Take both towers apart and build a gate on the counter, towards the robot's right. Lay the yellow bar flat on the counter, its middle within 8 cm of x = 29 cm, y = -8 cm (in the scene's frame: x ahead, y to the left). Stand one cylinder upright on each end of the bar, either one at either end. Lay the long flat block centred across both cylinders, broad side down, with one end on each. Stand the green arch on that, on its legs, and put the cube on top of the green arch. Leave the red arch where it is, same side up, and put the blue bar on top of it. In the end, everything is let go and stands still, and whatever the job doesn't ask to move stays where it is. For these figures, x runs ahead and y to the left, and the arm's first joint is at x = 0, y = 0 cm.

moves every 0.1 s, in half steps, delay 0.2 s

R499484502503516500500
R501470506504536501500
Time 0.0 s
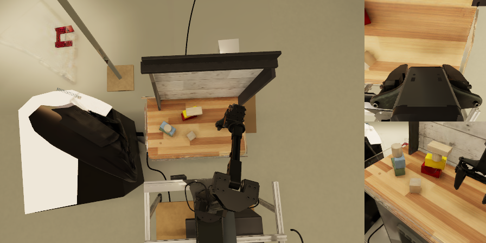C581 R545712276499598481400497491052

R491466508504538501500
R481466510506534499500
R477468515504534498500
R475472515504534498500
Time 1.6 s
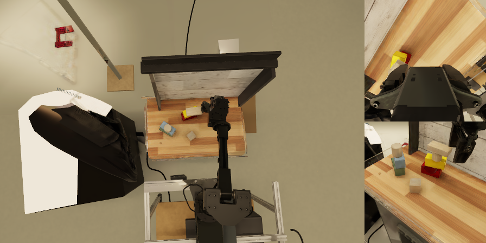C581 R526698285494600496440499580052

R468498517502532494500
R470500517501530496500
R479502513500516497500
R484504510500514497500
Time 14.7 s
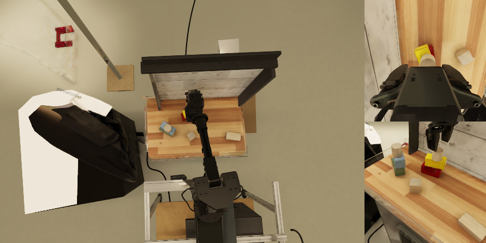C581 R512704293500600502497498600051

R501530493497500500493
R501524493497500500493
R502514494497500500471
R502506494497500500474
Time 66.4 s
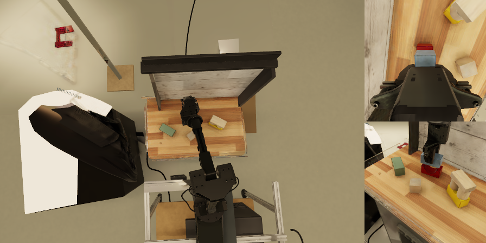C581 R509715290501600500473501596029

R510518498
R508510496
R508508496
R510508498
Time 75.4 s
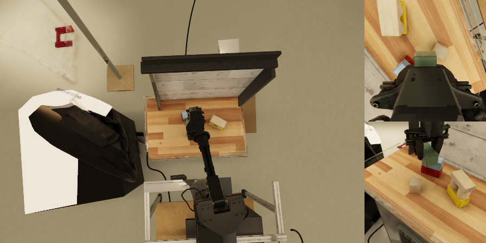C581 R516703279501600499546500589031

R569500507497502503490
R570502506496506502490
R563506505499506502490
R550508505
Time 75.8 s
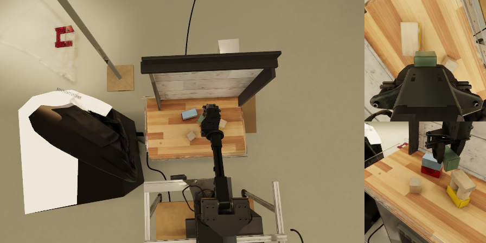C581 R528701281501600501546499589031

R545510506
R527508504
R517516498
R514522496
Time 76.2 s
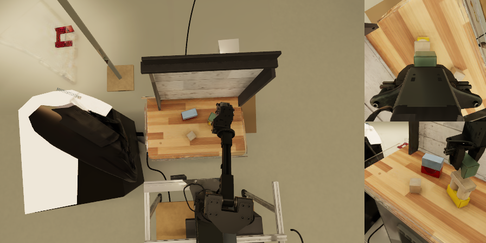C581 R535701282501600501546499589031

R514524493
R514522493496502502490
R508518494
R507518495
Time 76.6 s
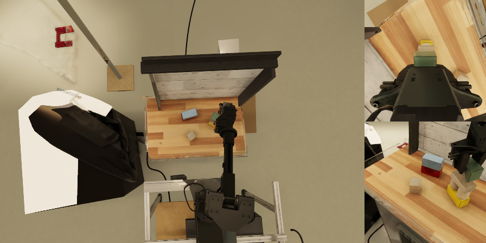C581 R537703282501600501546498589031

R505520497
R504524495
R504520495
R504514493
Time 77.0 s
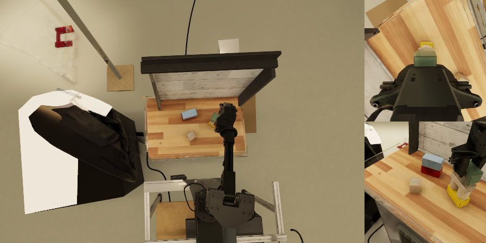C581 R537705282501600501546499589031

R504508495
R504508495
R504506495
R504506495
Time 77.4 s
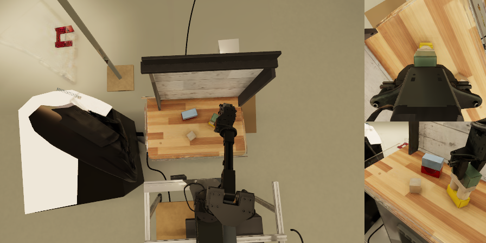C581 R538706282501600500546499589031

R503506497
R501506498
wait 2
R501502498499500502514
R498502499499500502509
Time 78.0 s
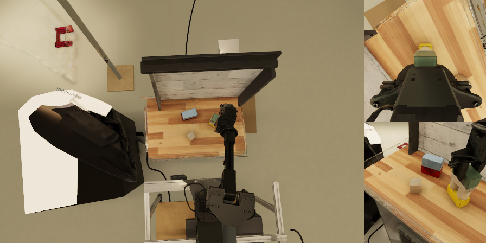C581 R538707282500600500546499589031

R500502500500502500505
hold
hold
hold
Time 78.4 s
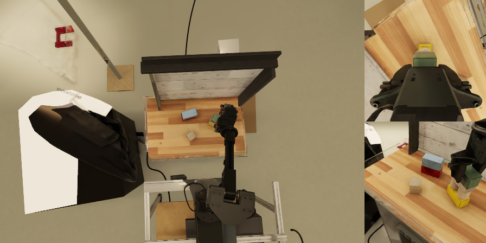C581 R538707281500600500546500589040

R500474503503502500512
R501450506504504501512
R489436501503506500507
R477418502506510499500
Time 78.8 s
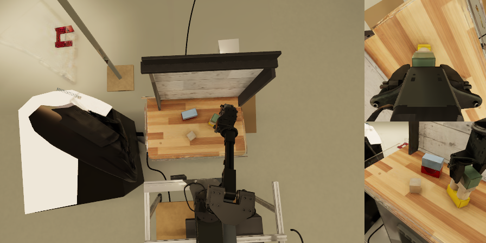C581 R538706280499600497547503588050

R456446487503512500500
R438476475501510498500
R445490476500502500500
R448510478500502500500
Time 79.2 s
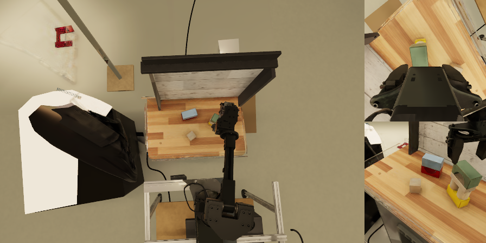C581 R532695279499600500558501582051

R444528477501508498500
R435532475503506500500
R441540477501506498500
R451546478498506499500
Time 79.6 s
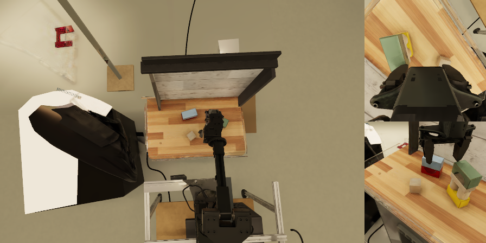C581 R522700274499600499563501577051

R460544480496504499500
R467540486498506499500
R476538488498508499500
R480530489498506499500
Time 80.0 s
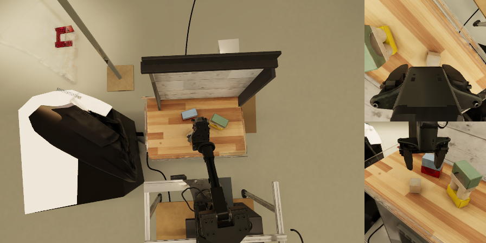C581 R515708271499600501569500572051

R487516494
R488516495498502499500
R490518497498506499500
R491518495498506499500
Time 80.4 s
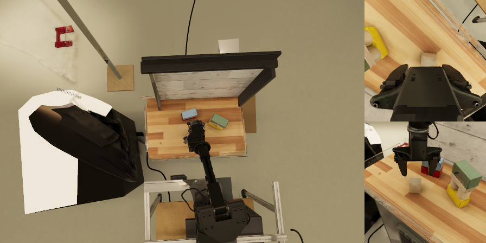C581 R513712270499600501573500568051

R493514496500504500500
R493516496500506500500
R493516496500510500500
R493516496498508499500
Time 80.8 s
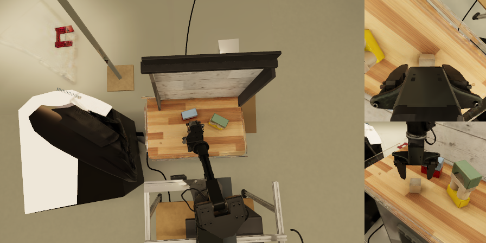C581 R513715270499600501577500563051

R494508498
R494504498
R494502498
R494502498
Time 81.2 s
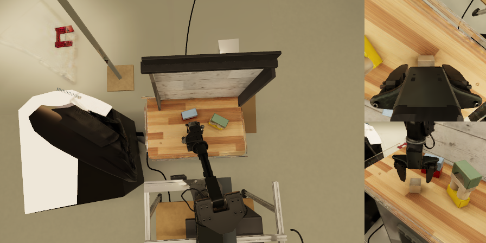C581 R512717269500600500580500560051

R496500499
R496500499
R496500499
hold
hold
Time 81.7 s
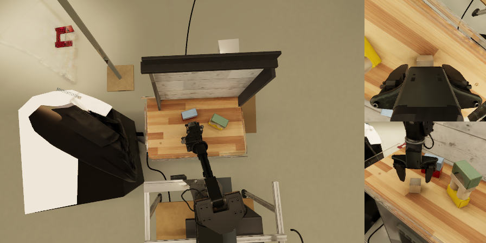C581 R512717269500600500580500560051

hold
hold
R500510500
R500520500
R501528498
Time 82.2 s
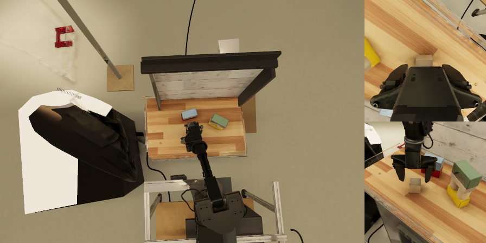C581 R512718269500600500580500560051

R501532498
R500526497498500499493
R501520496498502499493
R500510497500500500471
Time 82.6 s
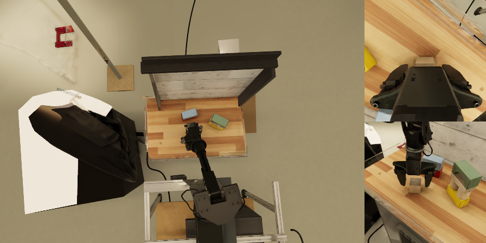C581 R512723269500600500580500560050

R500504500500500500474
R500500500500500500486
R501500498500500500491
R500500500500500500491
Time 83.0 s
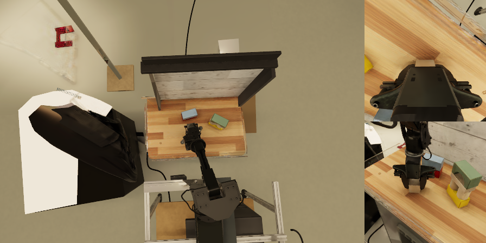C581 R511725269500600500580500560029

R500500500500498500491
R499488504
R498472512504500501490
R498460509
R496452507
R496466507
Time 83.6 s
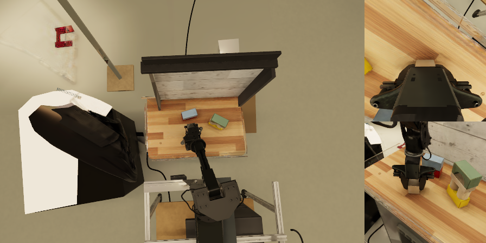C581 R512723268500600498580501560029

R496484507
R499494504
R499494504
R499494504
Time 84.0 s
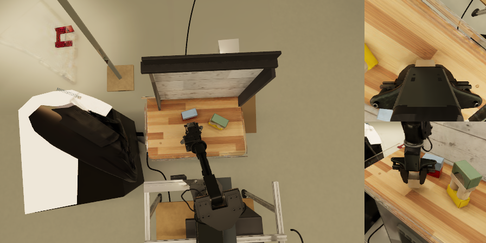C581 R511719269500600499580501560029

R499494504
R499494504
R499496502
hold
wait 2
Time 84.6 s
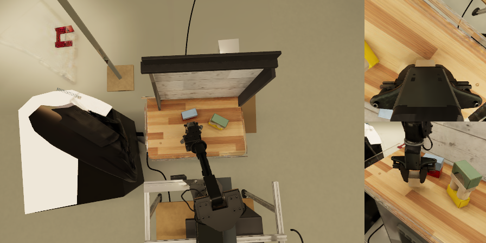C581 R511719269500600500580500560029

R504486501499490502490
R512470505499482502490
R527446514503482500490
R540428520504482501490
R564424532504486501490
R582430539504486501490
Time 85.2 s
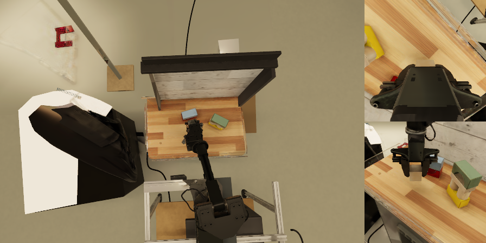C581 R514709270500600498569502573029

R583452537502488501490
R576472531499492502490
R554490519497496500490
R545498514497494500490
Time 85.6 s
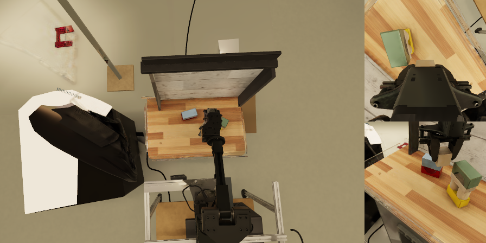C581 R526697277499600501559500581029

R541498513497488500490
R538498513500492500490
R531508510500494500490
R525516507500494500490
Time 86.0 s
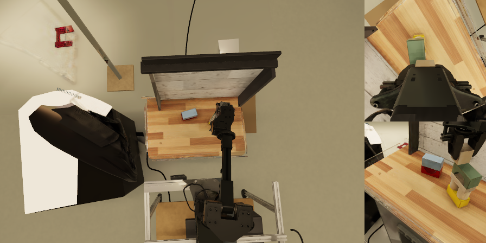C581 R534695281499600501552500586029

R521518506500494500490
R514518501
R510518498
R508520496497502500490
